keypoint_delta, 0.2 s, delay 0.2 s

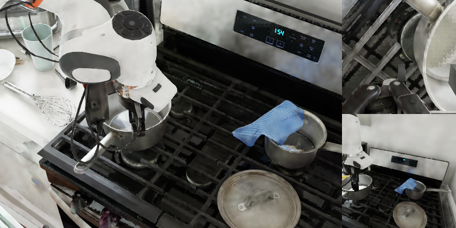R -79 838 762, -3 98 21, -15 -21 97, 48. Camera 1008, 0 73 69, 100 0 0

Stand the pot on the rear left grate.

R499557513501501498498497507
